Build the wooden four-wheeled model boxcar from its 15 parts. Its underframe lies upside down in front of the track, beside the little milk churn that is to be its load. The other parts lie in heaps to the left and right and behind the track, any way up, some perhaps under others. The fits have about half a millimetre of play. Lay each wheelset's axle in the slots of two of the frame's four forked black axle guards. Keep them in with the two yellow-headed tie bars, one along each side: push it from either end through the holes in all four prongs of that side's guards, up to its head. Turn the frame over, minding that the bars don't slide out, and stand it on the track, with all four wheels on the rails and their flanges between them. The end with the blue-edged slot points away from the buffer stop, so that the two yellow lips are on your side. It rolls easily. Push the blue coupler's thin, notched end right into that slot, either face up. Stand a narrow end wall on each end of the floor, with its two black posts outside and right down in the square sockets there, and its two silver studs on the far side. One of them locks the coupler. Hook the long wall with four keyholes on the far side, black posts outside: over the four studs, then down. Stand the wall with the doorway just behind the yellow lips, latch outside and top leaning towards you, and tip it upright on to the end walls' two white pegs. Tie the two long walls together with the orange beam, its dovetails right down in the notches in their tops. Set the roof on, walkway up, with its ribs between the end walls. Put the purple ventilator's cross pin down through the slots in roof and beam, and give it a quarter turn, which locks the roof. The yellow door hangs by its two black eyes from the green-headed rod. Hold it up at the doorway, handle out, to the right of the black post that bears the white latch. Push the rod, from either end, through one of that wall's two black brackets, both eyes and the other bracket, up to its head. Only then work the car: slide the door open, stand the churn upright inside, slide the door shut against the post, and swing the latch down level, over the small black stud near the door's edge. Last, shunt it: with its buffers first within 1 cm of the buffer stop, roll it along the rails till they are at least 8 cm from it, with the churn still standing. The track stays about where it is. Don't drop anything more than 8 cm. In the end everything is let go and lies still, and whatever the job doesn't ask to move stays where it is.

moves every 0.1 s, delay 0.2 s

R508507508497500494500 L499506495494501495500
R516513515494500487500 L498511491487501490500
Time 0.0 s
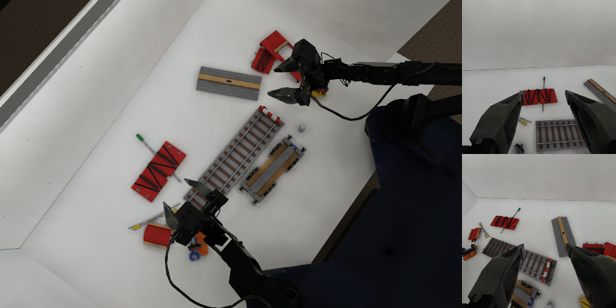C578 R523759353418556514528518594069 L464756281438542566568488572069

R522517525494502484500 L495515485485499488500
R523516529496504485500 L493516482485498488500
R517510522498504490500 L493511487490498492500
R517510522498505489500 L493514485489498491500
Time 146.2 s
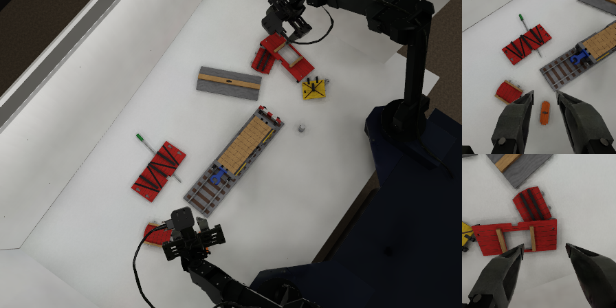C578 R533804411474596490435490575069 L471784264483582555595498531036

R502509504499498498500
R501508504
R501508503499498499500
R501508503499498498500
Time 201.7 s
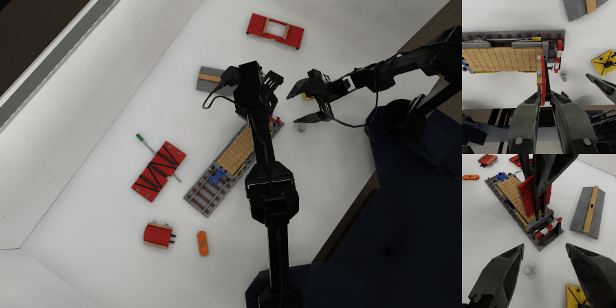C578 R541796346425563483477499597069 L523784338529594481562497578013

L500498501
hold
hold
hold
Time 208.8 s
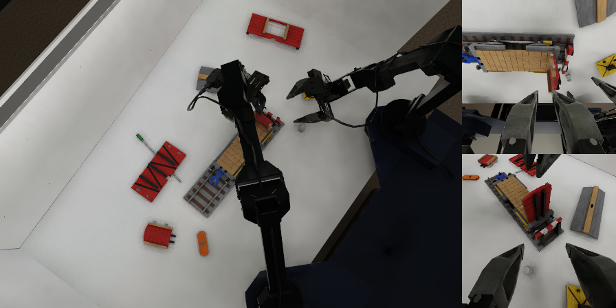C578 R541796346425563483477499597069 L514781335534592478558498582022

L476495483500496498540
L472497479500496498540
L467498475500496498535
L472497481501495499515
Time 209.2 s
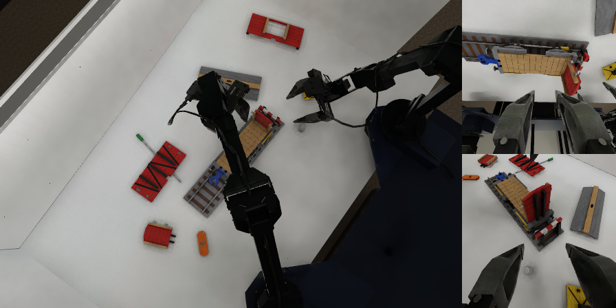C578 R541796346425563483477499597069 L504781328537590479554497584044

L472498481500495499505
L471499479500496499500
L468500475500497498500
L473499481500496499500
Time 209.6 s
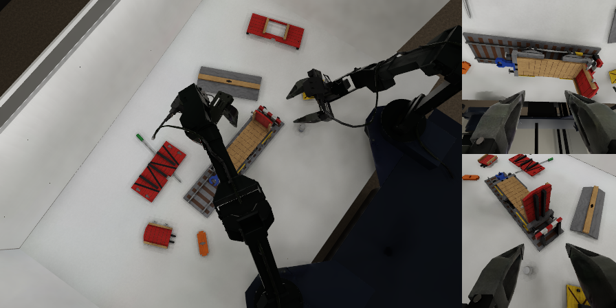C578 R541796346425563483477499597069 L495782321540589480550497586068

L472500480500496499500
L472501478500497499500
L468502474500496499500
L474501480500496499500
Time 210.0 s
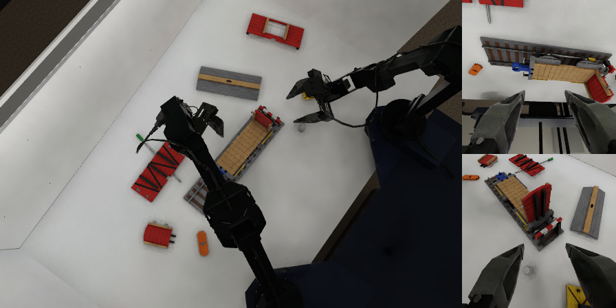C578 R541796346425563483477499597069 L486784314543588480548497588068

L473501479500496499500
L472502477500497499500
L469504474500497499500
L475504479499496499500
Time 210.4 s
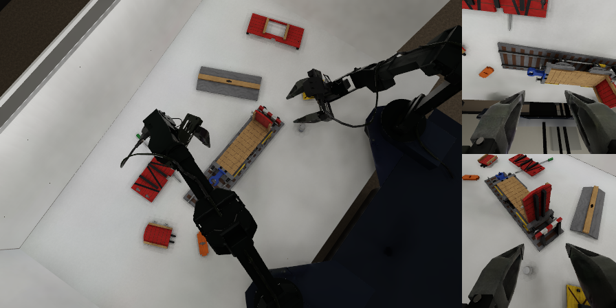C578 R541796346425563483477499597069 L476786306545587481545496589068

L475505478499496498500
L473508476498497498500
L470511473498497498500
L475508478499496498500
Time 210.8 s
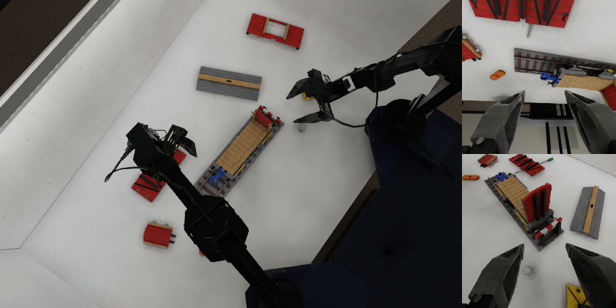C578 R541796346425563483477499597069 L467787299547586482543496590068

L474507479499496499500
L472508478499497499500
L469510474499497498500
L475507479499496498500
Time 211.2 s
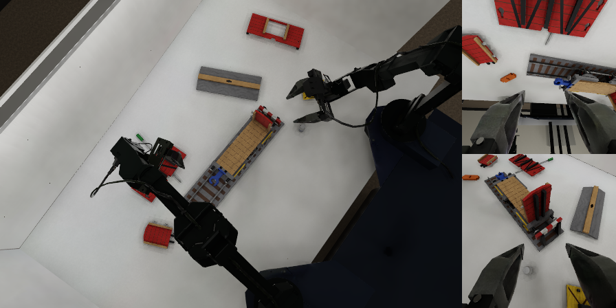C578 R541796346425563483477499597069 L460790292549585482540496592068

L475507478499496499500
L473509477499497499500
L469511474499496498500
L476508479499496498500
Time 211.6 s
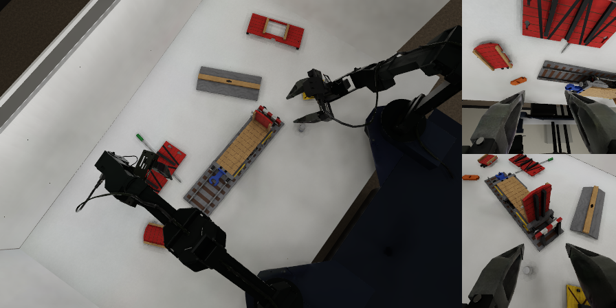C578 R541796346425563483477499597069 L450793284551584482538497593068

L475508477499496498500
L474509476499496498500
L471512473499496498500
L476508478499496499500
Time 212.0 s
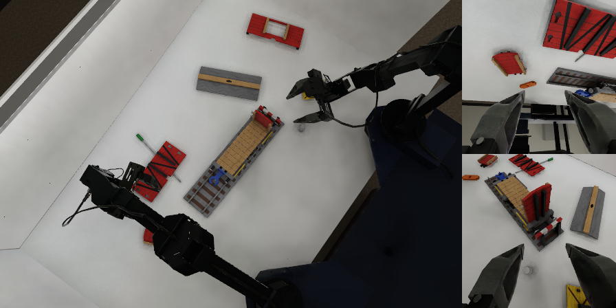C578 R541796346425563483477499597069 L442797277554582483534497594068

L477510477499495498500
L477511478499495498500
L478512477499496498500
L479510477498495498500
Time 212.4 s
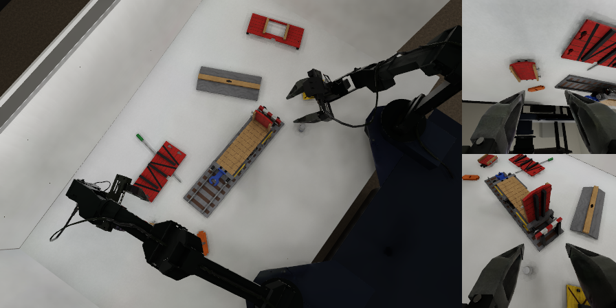C578 R541796346425563483477499597069 L434801269557581484530497595068

L486506484499497499500
L494507489499497499500
L499509492499497499500
L500510492499497499500
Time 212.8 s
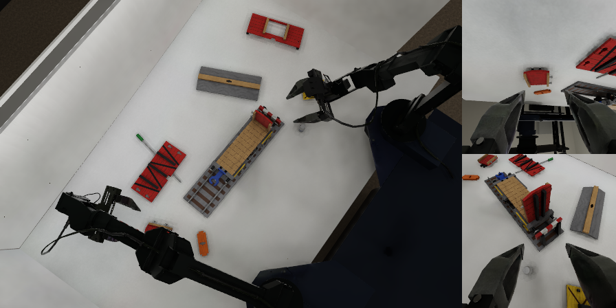C578 R541796346425563483477499597069 L429804264559579485526498596068

L501510491499497498500
L501509490499496498500
L501509491499496498500
L501508492499496499500
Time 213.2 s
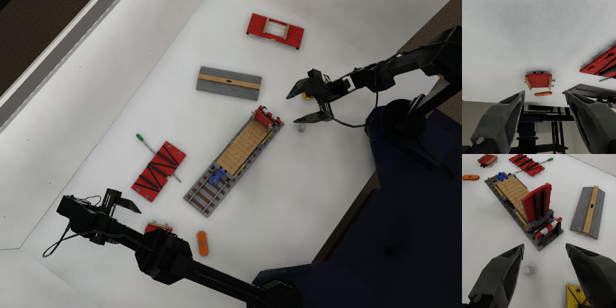C578 R541796346425563483477499597069 L430807262560578486525498597068

L501508492499497499500
L501506493499497499500
L501504495
L501502496
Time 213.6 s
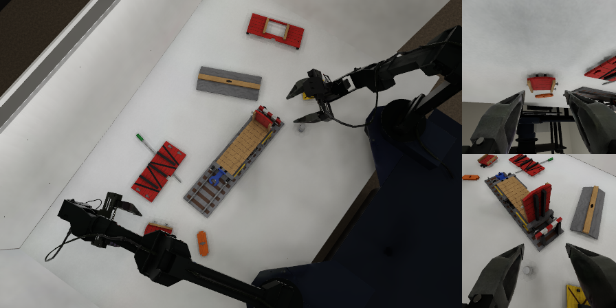C578 R541796346425563483477499597069 L430809260561578486523499597068

L501501497
L501501497
L500501497
L500500498
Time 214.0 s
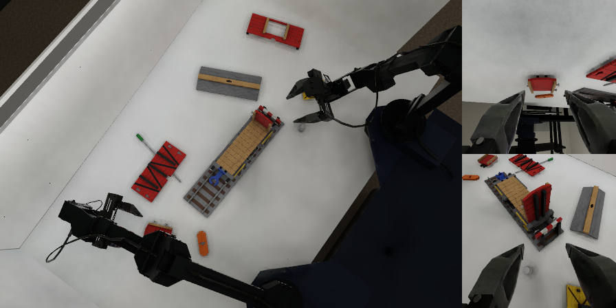C578 R541796346425563483477499597069 L430810260562577486522499597068

hold
hold
hold
hold
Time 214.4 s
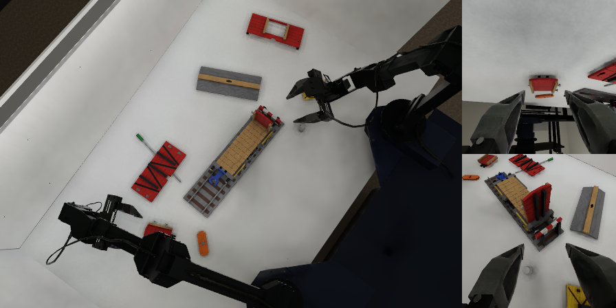C578 R541796346425563483477499597069 L430810259562577487521499598068

L504506498
L507511496501500499500
L507510497
L506507498
L505504499
L502500500
